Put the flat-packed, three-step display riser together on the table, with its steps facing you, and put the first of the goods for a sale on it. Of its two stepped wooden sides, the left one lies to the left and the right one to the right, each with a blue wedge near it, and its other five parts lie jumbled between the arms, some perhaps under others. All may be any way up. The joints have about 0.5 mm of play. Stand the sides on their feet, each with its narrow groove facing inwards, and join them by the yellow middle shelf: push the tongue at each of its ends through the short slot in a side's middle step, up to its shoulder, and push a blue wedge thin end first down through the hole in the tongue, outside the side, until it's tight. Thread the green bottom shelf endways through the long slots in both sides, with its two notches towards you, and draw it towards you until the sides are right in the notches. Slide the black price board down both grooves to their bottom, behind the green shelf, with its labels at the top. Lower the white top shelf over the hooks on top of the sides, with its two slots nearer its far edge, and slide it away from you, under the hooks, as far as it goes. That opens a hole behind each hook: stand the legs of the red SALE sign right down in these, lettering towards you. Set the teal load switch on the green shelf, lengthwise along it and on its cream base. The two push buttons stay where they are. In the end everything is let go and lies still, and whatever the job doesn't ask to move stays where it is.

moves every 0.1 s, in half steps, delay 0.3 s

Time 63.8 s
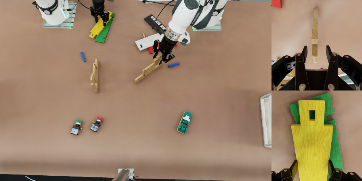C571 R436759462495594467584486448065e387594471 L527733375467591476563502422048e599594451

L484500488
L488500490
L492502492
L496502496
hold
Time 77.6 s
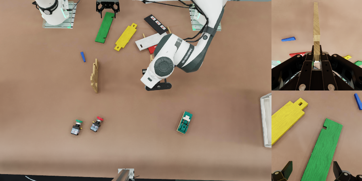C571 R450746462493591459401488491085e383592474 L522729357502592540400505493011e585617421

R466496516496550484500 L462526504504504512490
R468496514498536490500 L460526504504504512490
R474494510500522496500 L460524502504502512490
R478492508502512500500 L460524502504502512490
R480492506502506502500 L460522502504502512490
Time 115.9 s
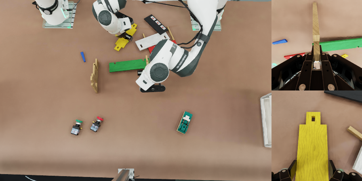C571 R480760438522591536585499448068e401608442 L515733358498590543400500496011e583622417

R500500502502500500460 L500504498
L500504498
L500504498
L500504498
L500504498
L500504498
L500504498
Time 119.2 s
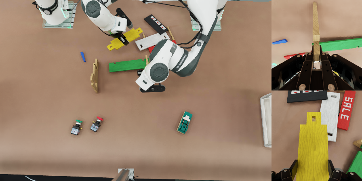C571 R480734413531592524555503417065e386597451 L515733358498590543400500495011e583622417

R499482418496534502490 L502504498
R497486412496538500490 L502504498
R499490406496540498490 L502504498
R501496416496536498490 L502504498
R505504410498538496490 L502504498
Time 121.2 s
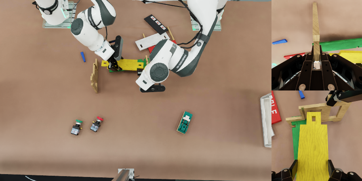C571 R477735372545589499492503400065e389602440 L515733358498590543400500495011e583622417

R520524484 L502504498
R518524484 L502504498
R518522482 L502504498
R516520482 L502504498
R516518482 L502504498
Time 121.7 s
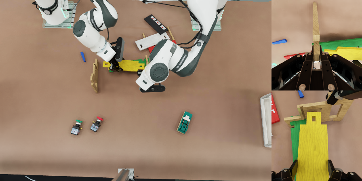C571 R478738372545589499491504400065e391604439 L515733358498590543400500495011e583622417

R514516482 L502504498
R514514484 L502504498
R512512484 L502504498
R512512484 L502504498
R512512484 L502504498
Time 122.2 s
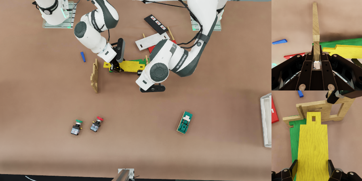C571 R479739372545589499491504400065e392605438 L515733358498590543400500495011e583622417

R512512486 L502504498
R508510490 L502504498
R506506494 L502504498
L502504498
L502504498
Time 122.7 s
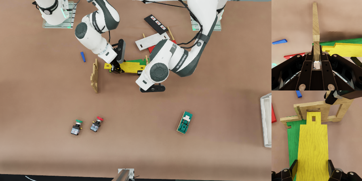C571 R480740371545589498491502400065e393606437 L515733358498590543400500495011e583622417

R498494502 L502504498
R498494504 L502504498
R498496504 L502504498
R498496504 L502504498
R496496504 L502504498
R496496504 L502504498
R496496504 L502504498
R496496504 L502504498
R496496504 L502504498
R496496504 L502504498
R496496504 L502504498
R496496504 L502504498
R496498504 L502504498
R496500506 L502504498
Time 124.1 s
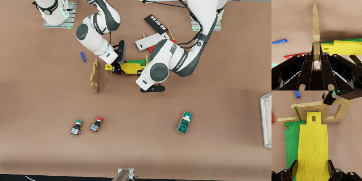C571 R481741370546589497491502400065e394607436 L515733358498590543400500495011e583622417

R496502504 L502504498
R498502504 L502504498
L502504498
L502504498
L502504498
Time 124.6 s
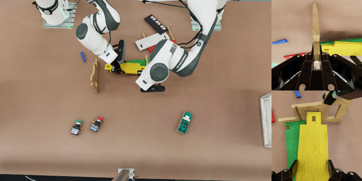C571 R481741370546589497491502400065e394607436 L515733358498590543400500495011e583622417

L502504498
L502504498
R502498498500500498490 L502504498
L502504498
L502504498
L502504498
L502504498
L502504498
L502504498
L502504498
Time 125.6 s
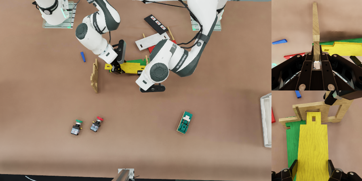C571 R481741370546589497491502400065e394606436 L515733358498590543400500495011e583622417

L502504498
L502504498
L502504498
L502504498
L502504498
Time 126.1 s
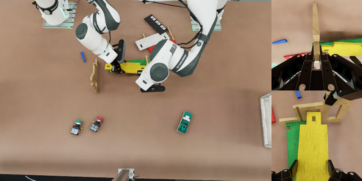C571 R481741370546589498491502400065e394606436 L515733358498590543400500495011e583622417

L502504498
L498504498
L496504498
L492504498
L488504496
L486504496
L484504496
L488504498
L492504498
L496504498
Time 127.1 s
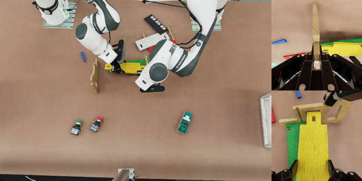C571 R481741370546589498491502400065e394606436 L514733358498590543400500495011e583623417

L496504500
L496504500
L496504500
L496504500
L496504500
R502500504 L496504500
R504500508 L496504500
R506500510 L496504500
R504500510 L496504500
R504500508500496500490 L496504500
R502502506 L496504500
R502502502500494500490 L496504500
R504502500500492500490 L496504500
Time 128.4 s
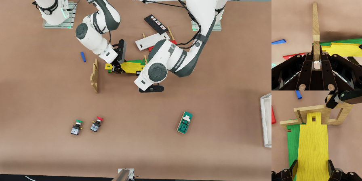C571 R481740370546589498492502400065e394606436 L513733358498590543400500495011e582623417

R504502498500490500490 L496504500
R506502496500490500490 L498504500
R506502498502490500490 L498504500
R506502500502492500490 L498504500
R506504502502494500490 L498504500
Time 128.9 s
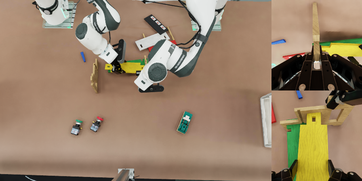C571 R481740370547588497494500400065e394606436 L513733358498590543400500495011e582623417

R506504502502494500490 L498504500
R506504502502494502490 L498504500
R506504502 L498504500
R506506504 L498504500
R506506504 L498504500
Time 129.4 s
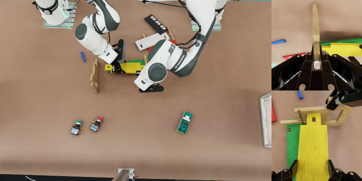C571 R481740370547588498495500400065e393606436 L513733358498590543400500495011e582623417

R502508506 L498504500
R500508506 L498504500
R500508508 L498504500
R500508508 L498504500
R500508508 L498504500
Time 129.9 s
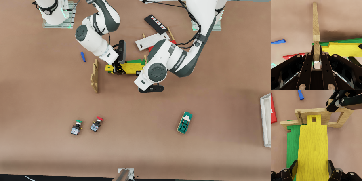C571 R482740369547588499498500400065e393607435 L513733358498590543400500495011e582623417

R500506508 L498504500
R498506508 L498504500
R498504508 L498504500
R498504510 L498504500
R500504506502498500490 L498504500
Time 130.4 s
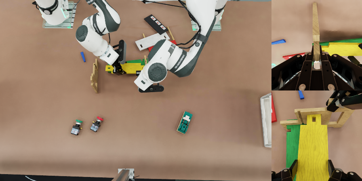C571 R482740369547588499498500400065e394607435 L513733358498590543400500495011e582623417

R502502504504496498490 L498504500
R504502500504494498490 L498504498
R504502498502492498490 L498504498
R506502496500490498490 L498504498
R508500494500488498490 L498504498
R510500492500488498490 L498504498
R512500490500486498490 L498504498
R514500492498490498490 L498504498
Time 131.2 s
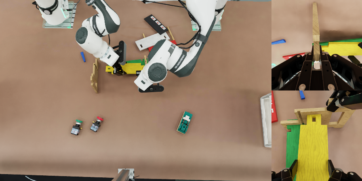C571 R482740368547588502500502400065e394608434 L513733358498590543400500495011e582623417

R514500492498492498490 L498504498
R512500494 L498504498
R510498494 L498504498
R518498496 L498504498
R524498498 L498504498
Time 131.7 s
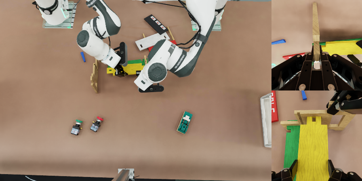C571 R484741367547588504505502400065e394609433 L513733358498590543400500495011e582623417

R528498498 L498504498
R528496500 L498504498
R528496500 L498504498
R524496502 L498504498
R524496502 L498504498
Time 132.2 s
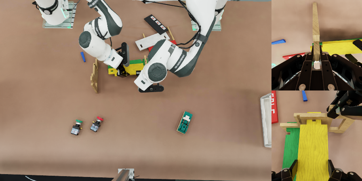C571 R487741367547588505507502400065e395610432 L513733358498590543400500495011e582623417

R522496502 L498504498
R518496502 L498504498
R518494502 L498504498
R518494502 L498504498
R518494502 L498504498
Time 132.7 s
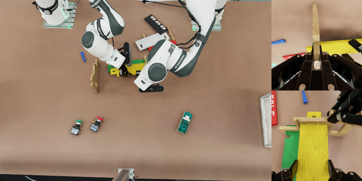C571 R489741367547588505508502400065e397611432 L513733358498590543400500495011e582623417

R518494502 L498504498
R518494500 L498504498
R518494500 L498504498
R518494500 L498504498
R518494500500504498518 L498504498
R518494500500504498518 L498504498
R518494500500504498518 L498504498
R516494498498504498512 L498504498
R504496486498506498500 L498504498
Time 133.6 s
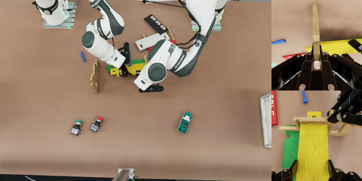C571 R489741367547588505508502400069e397611432 L513733358498590543400500495011e582623417

R494498478498506500500 L498504498
R488500478498506500500 L498504498
R490500482 L498504498
R492500490 L498504498
R496500498 L498504498
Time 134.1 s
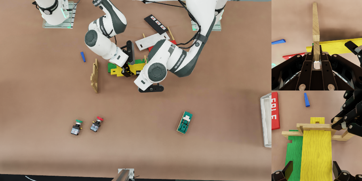C571 R493740368547588506508502400083e398612432 L513733358498590543400500495011e582623417

L498504498
R490472502 L498504498
R480444502 L498504498
R470416502498498500500 L498504498
R468420506 L498504498
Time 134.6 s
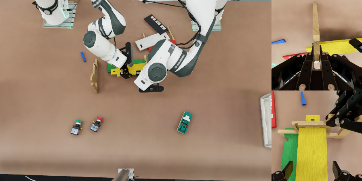C571 R491740366547588504506501400083e397611432 L513733358498590543400500495011e582623417

R458410516496486508500 L498504498
R450408526492476514500 L498504498
R452424530494478514500 L498504498
R452418534488472516500 L498504498
R450414536484464520500 L498504498
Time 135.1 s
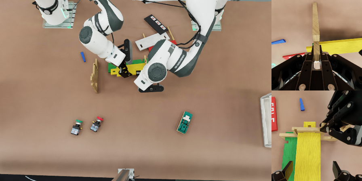C571 R491731363548588502507499400083e395608435 L513733358498590543400500495011e582623417

R458434534488470518500 L498504498
R458428534486468520500 L502504498498500502490
R454424532484464522500 L504504500
R450426526484458524461 L508504500498500506490
R452424522484454524461 L510502500498500508490
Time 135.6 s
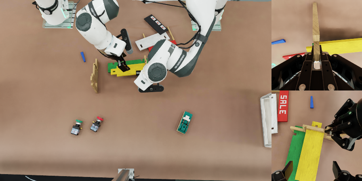C571 R486716364539592503527492404083e389601441 L513733358498590543400500495011e582623417

R454430514486450526462 L512502500498500510490
R456438508486446526480 L516502500498502512490
R458446502488444526500 L518502500496502514490
R460452500488444526500 L520502500496502514490
R460464494490442526500 L522502500496502514490
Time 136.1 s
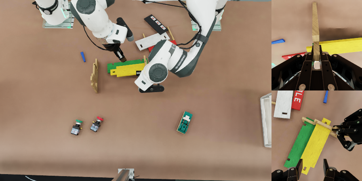C571 R480704367525597501551488415046e384598446 L513733358496590544400499494011e582623417

R460476490492442526500 L522502502494502514490
R460486486496442528500 L524500502494502514490
R462496480498442528500 L524500502494504512490
R466506476498442528500 L524500502494504512490
R470512472498442528500 L522500502494504510490
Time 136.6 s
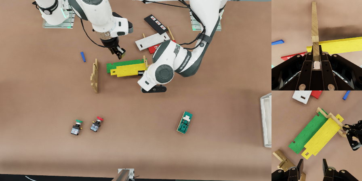C571 R474698365512599500574491433044e384597447 L514733358492589544400494494011e584622417

R470526466502442528500 L522500500494502510490
R470536462506442530500 L520500500496502508490
R470544460508446528500 L518500500496502506490
R474544460508452526500 L518500500496502506490
R478538464508458522500 L516500500494502504490
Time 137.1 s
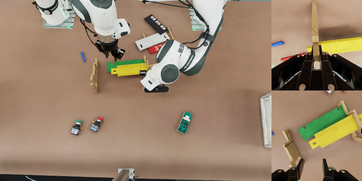C571 R467699361495600500593505464044e387600443 L516733358487589544401489494011e587619418

R484522474506470516500 L516500500494502504490
R484514478504474512500 L516500500494502504490
R484508482504476512500 L516500500496502504490
R482506484504476512500 L516500500496502504490
R482506486504478512500 L516500500496502504490
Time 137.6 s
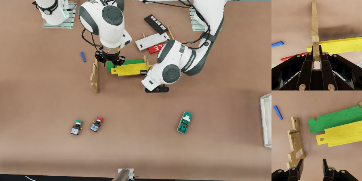C571 R464707356483599501598517486044e393606437 L516733358486589544401488494011e587619418

R484508486504478512500 L516500500496502504490
R484508486504478512500 L516500500496502504490
R484510486506480512500 L516500500496502504490
R486504488504484508500 L516500500496502504490
R488500490504488506500 L516500500496502504490
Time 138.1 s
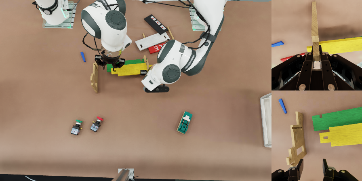C571 R462710353478598500598522497044e395608435 L516733359486589544401488494011e587619418

R490496492502490506500 L516500500496502504490
R490492496502490506500 L516500500496502504490
R492492498502490506500 L516500500496502504490
R492492498502492506500 L516500500496502504490
R494494498502494504500 L516500500496502504490
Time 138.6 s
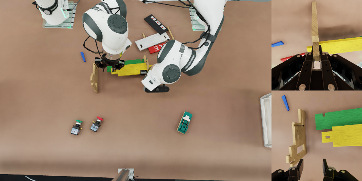C571 R461712352476597500597524501044e396609434 L516733359486589544401488494011e587619418

R498498500 L516500500496502504490
R498500500 L516500500496502504490
L516500500496502504490
L516500500496502504490
L516500500496502504490
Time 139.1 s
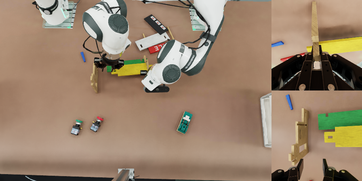C571 R460711352474597501597526504044e396610434 L516733359486589544401488494011e587619418

L516500500496502504490
L516500500494502504490
R474510500500500490500 L516500500494502504490
R446522501500500480500 L516500500494502504490
R434526503500502476500 L516500500496502504490
R412530517502504468500 L516500500496504504490
R406526531504504464500 L516500500496504504490
R414518537504504464500 L516500500496504504490
R418528541502504468500 L516500500496502504490
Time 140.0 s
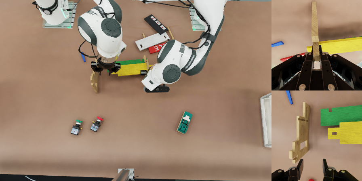C571 R455715348478598499597522506044e393608434 L516733359486589544401488494011e587619418

R428538541502506474500 L516500500496502504490
R442542541502506478500 L516500500496502504490
R464546536502506484500 L516500500496502504490
R480542532502504486500 L516500500496502504490
R492526528502504488500 L516500500496502504490
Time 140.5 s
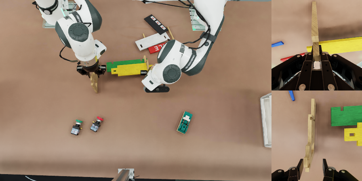C571 R442721347492600499600508506044e384602437 L516733359486589544401487494011e587619418

R498524522502504490500 L516500500496502504490
R500524518502506490500 L516500500496502504490
R500526516502506490500 L516500500496502504490
R502528514502506490500 L516500500496502504490
R500524514502506492500 L516500500494502504490
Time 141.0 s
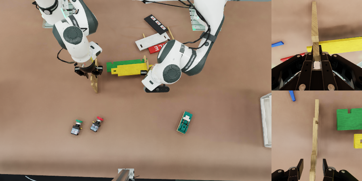C571 R438729350496600499600504506044e383601437 L516733359486589544401487494011e587619418

R500522512502506492500 L516500500494502504490
R500522512502506492500e488500492 L516500500494502504490
R502518512502506490500e486498494 L516500500496502502490
R500518512500506492500 L516500500496502502490
R498516512500506492500 L516500500496502502490
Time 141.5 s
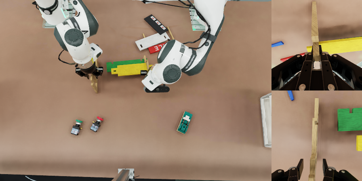C571 R438732350496600500600504506044e383602436 L516734359486589544401487494011e587619418

R498512512500504494500 L516500500496502502490
R500508514500504494500 L516500500496502502490
R500506514500504494500 L516500500496502502490
R500504512500504494500 L516500500496502502490
R498504512500504494500 L516500500496502502490
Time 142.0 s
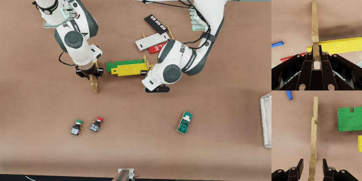C571 R438734350497600500600503506044e383603434 L516734359486589544401487494011e587619418

R498504512500504494500 L516500500496502502490
R498500510500504496500 L516500500496502502490
R500496510 L516500500496502502490
R502492508 L516500500496502502490
R502490508 L516500500496502502490
